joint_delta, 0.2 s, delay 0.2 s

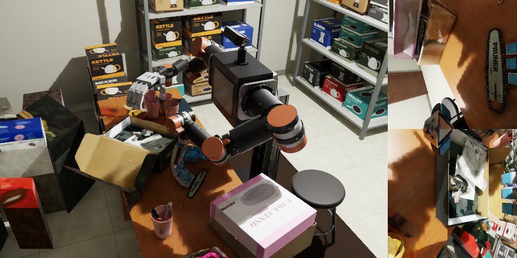R joints 119 -43 43 107 -41 0 -86, 393 -313 251, 5 15 -99, -98 -17 -7, 126, tips -101 -38 149, -153 -186 136, -124 -205 133, -97 -224 130. L joints -152 -99 -27 68 -46 -93 159, 261 143 125, -71 62 -33, 55 20 -81, 139, tips -104 38 147, -154 201 130, -123 215 130, -93 231 129. Camera 786 1472 1305, -28 -78 -56, -94 34 0

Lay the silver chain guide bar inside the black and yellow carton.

R500500500500500500500502t499500500i501501500r500500500 L509520492509483508510503t500500500i500500500m500500500r500500500
